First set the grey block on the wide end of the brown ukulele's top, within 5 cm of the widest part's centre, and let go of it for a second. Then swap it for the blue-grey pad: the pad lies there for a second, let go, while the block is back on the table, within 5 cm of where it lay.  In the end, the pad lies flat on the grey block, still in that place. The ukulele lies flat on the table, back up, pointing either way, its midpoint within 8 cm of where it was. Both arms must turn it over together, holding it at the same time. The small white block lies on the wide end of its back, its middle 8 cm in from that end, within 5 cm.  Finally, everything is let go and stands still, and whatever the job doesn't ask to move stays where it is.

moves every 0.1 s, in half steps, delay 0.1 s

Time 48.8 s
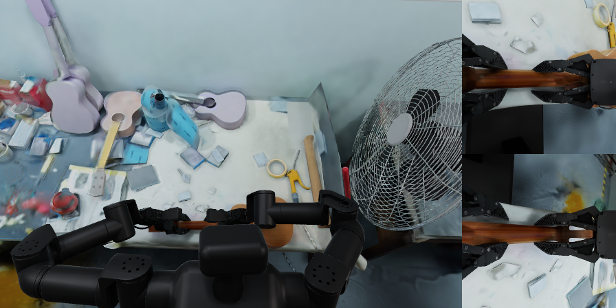C561 R476811330436576501496496600040e594732312 L459809330558581505503504400037e371710275

R498514500492500502490 L494516500494498502490
R498510498 L494512500
R500510498 L496512498496500500490
R502512498496500500490 L498514498
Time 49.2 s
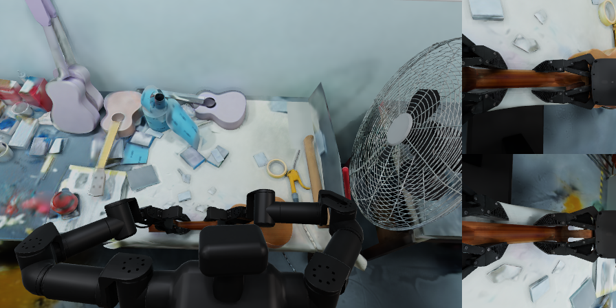C561 R475812331435576499496498600040e594732312 L458811330558581504503502400037e371711276

R500510496 L496510498
R500506496 L496506498
R500504498 L498502498
R502504498 L498502498
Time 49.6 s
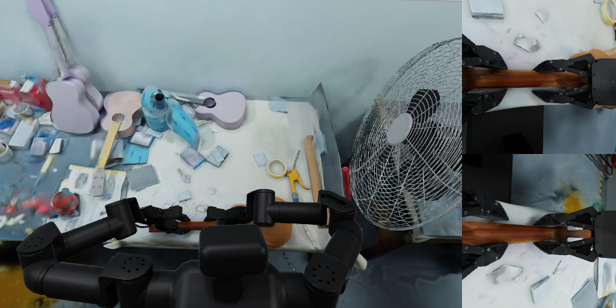C561 R475813330435576498496499600040e593732312 L458812330558581503503501400037e372712276

R502502498 L498502498
R502502498
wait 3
R502502500500500500527 L498502500500500500530
R500504502500500500527 L498504502502500500530
R500492504500500500524 L500492504502500500527
R496478502500498500510 L502478504500500500513
R498454508 L504456508
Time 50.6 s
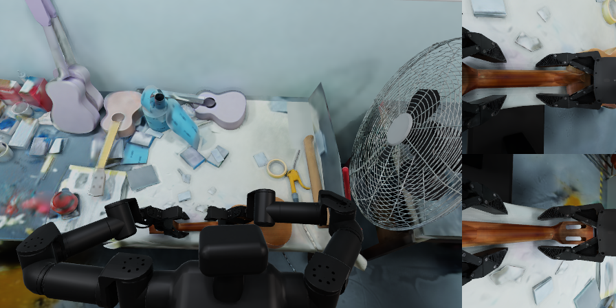C561 R476813330436576497496501600065e594731313 L458811329557582502503500400065e371711276

R499436518 L503440514
R507430532 L501448522
R514432543 L501464526504498498500
R512450539 L501478520
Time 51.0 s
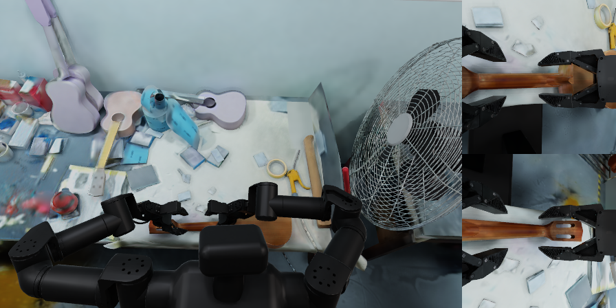C561 R478801334436576496495501600065e596726314 L457803332558582503504501400066e371708275

R516454541 L499488524502496500500
R522452543502502500500 L499494528500494502500
R522454547e514482497 L499496528
R530464545502506498500e516486495 L501494532502494500500
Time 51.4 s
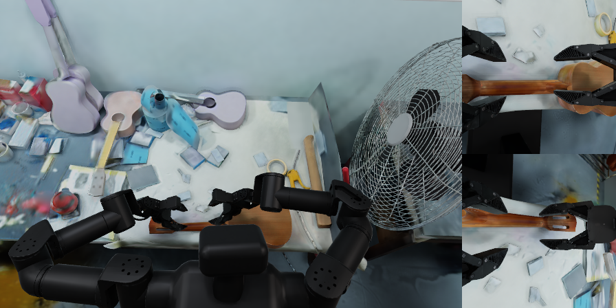C561 R483793343436577497497501600065e600720314 L457802337556582504508500400066e371709277

R544470544500512494500 L498496538502492500500
R558480543498520490500 L498496542502494500500
R558486543498522490500 L496496542502494502500
R560492537499522488500 L496496542502492502500
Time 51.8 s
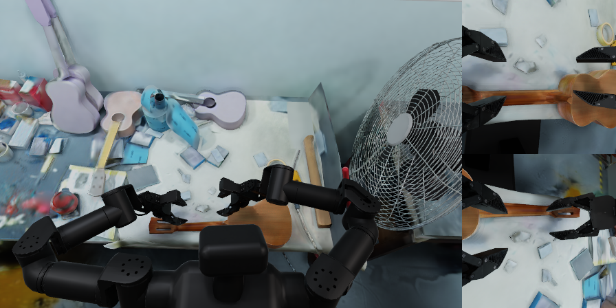C561 R493791349441581502508503600065e603718313 L455802343555583507512500401066e372710279

R560490539499522488500 L498496542502492500500
R560490539499522488500 L496496542502492500500
R562490539499524488500 L496496542500492502500
R562490537499524488500 L498496542500492502500
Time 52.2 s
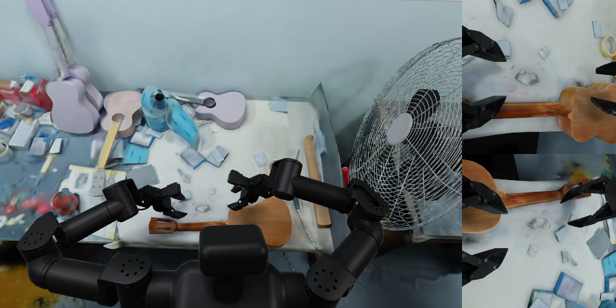C561 R507790355450586509525505597065e605715311 L454802350554584509518500402066e373712283

R562490539499524488500e504502494 L500496542502494500500
R562492539497522488500e502502498 L496496542502494500500
R558494535496522490500 L496496542502492500500
R560496537497524488500 L498496542502492502500
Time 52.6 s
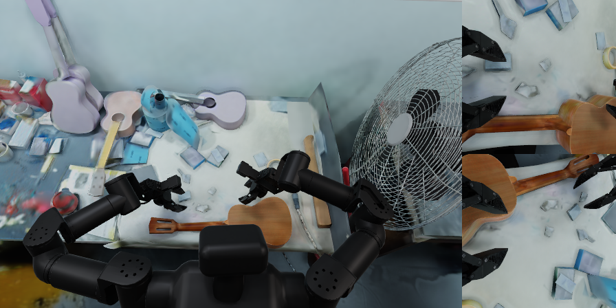C561 R522790363462591513543505590065e607714310 L453803358552585512523500403066e375714287

R562494537497524488500 L496500540502494502500
R558492539499522488500 L498510540e513524517
R551490534498520490500 L498520534500498500500e513528515
R535492526500514492500e500474508 L501522520
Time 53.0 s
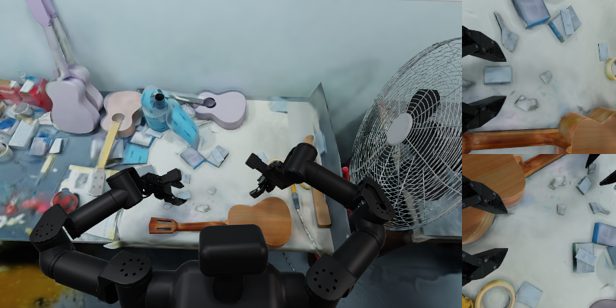C561 R533790368471594515556504583065e607713311 L452805364551585514525500403066e377716290

R527492523500510494500e500470508 L501514514
R529494519500510494500 L501508512
R527496519500510494500 L504506508
R519496513500506496500 L502506504
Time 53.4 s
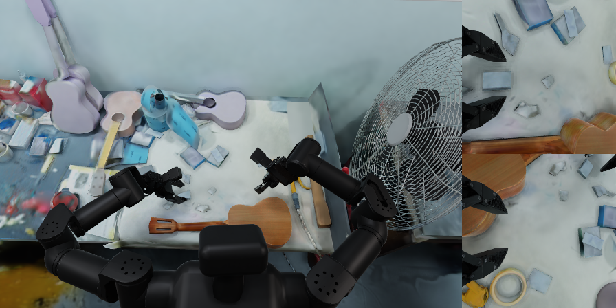C561 R539789371476596516562502578065e606709312 L452807366551585514526500403066e379719292

R513494513500504496500e500476506 L502506504
R510496510500504496500e500474506 L504504504
R513496513502504496500 L504500502
R512496511502504498500
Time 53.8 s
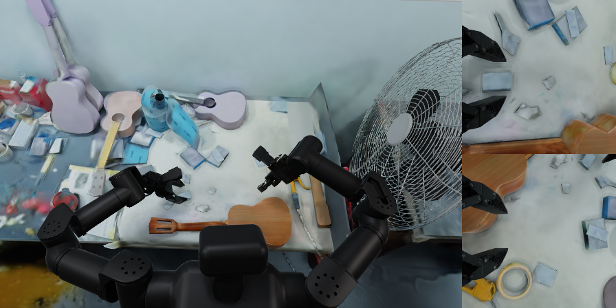C561 R541789372479596516564501577065e606707313 L452808367551585514526500403066e379719292

R512496511500504498500
R510496510500504498500
R502496506e500482504
R498498504e500482502
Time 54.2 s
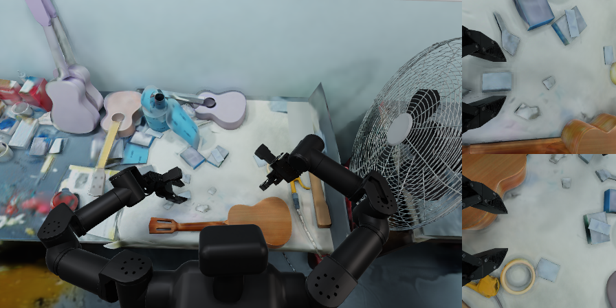C561 R543789373480597516566502575065e606706313 L452808367551585514526500403066e379719292

R502496504
R500496502
R498496502
hold
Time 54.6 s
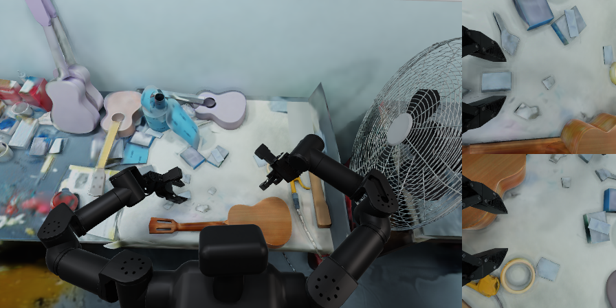C561 R543789374480597517566501575065e606704313 L452808367551585514526500403066e379719292

hold
L500506500502496500500
L498512498500492500500
L498514492498494498500
L496512496
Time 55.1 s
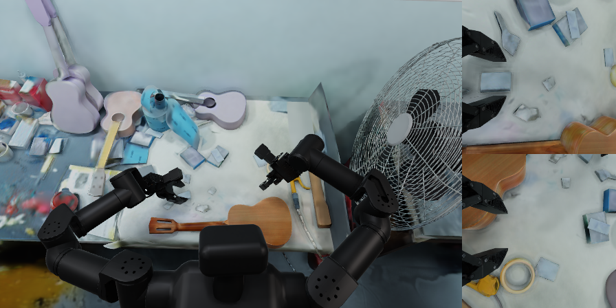C561 R543789374480597517566501575065e606704313 L452810367551585516529501404066e379720291

L496512498500496500500
L496514500
L498514498
L500514498
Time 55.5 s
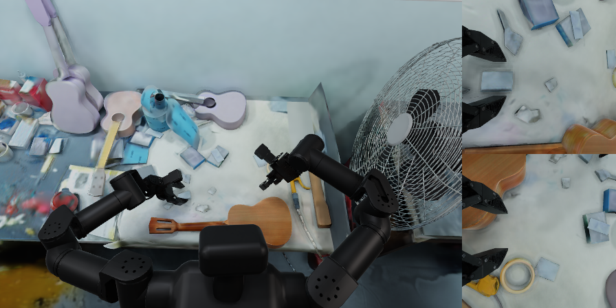C561 R543789374480597517566501575065e606704313 L452812366551584517530501405066e379721291

L500514500
L500514500
L498514500
L498514498
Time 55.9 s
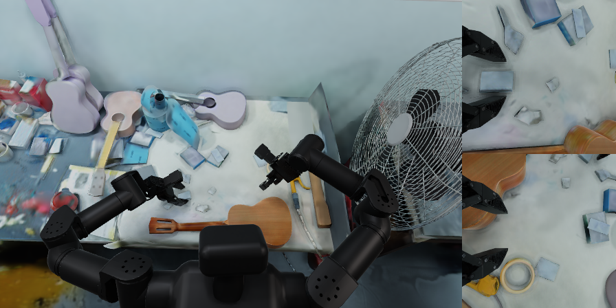C561 R543789374480597517566501575065e606704313 L452814367551584517530501405066e380722291

L498514498
L500514498
L500500500
L500500500500500500500
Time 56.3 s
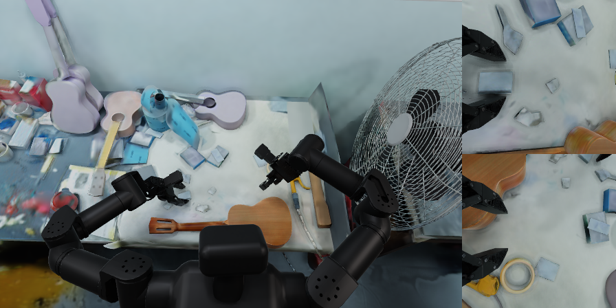C561 R543789374480597517566501575065e606704313 L452815367551584517530501405067e380722292

hold
hold
L496500500
L496498500
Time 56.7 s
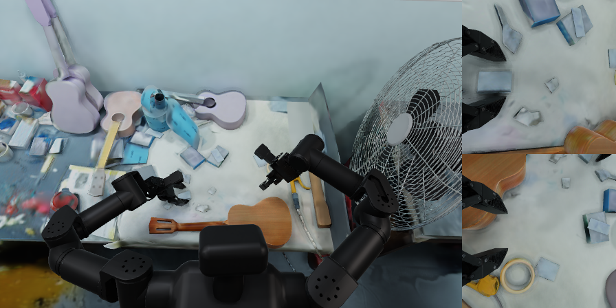C561 R543789374480597517566501575065e606704313 L453815367552584517530501405067e380722292

L498496500500500500489
L500492500500500500489
L500494500500500500463
L500496502500500500468
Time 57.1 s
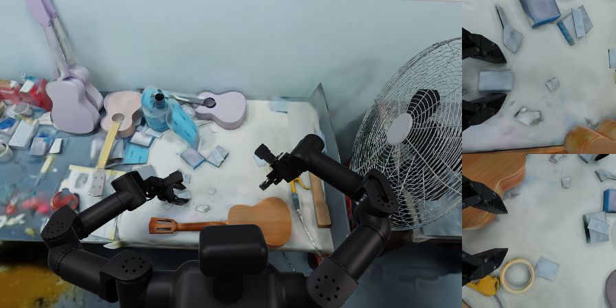C561 R543789374480597517566501575065e606704313 L453814367551584517530501405051e380722291

L500498502500500500478
L498502500500500500489
L498502500500500500489
L498502500500500500489
